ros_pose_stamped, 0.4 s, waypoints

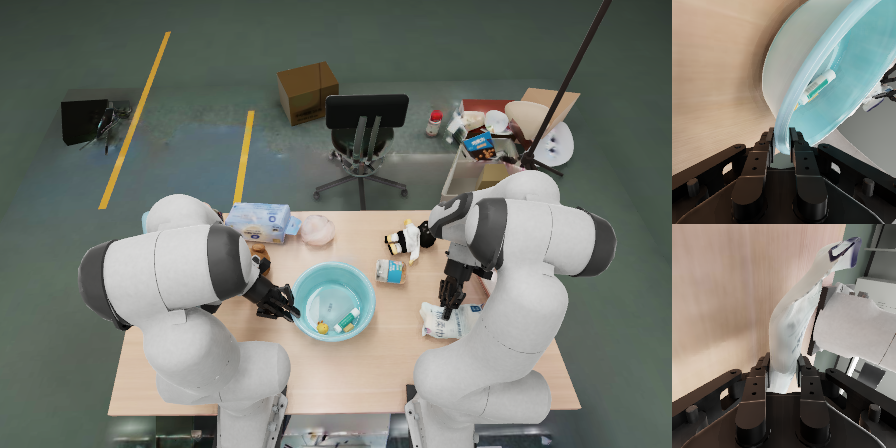R 252 -276 69, -76 24 -60, -64 -12 76, 24. L 214 162 93, -30 -72 -62, 38 -69 62, 15. Camera -163 33 1147, 55 2 -84, 5 -100 1
right_pose: {position: {x: 0.2519, y: -0.2762, z: 0.0688}, orientation: {x: 0.636, y: -0.630, z: -0.396, w: 0.205}}
right_gripper: {position: 0.0238}
left_pose: {position: {x: 0.2139, y: 0.1617, z: 0.0933}, orientation: {x: 0.892, y: 0.121, z: -0.220, w: 0.376}}
left_gripper: {position: 0.0148}

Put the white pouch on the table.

right_pose: {position: {x: 0.2540, y: -0.2769, z: 0.0564}, orientation: {x: 0.636, y: -0.630, z: -0.396, w: 0.207}}
right_gripper: {position: 0.0000}
left_pose: {position: {x: 0.2140, y: 0.1618, z: 0.0933}, orientation: {x: 0.892, y: 0.121, z: -0.220, w: 0.376}}
left_gripper: {position: 0.0001}
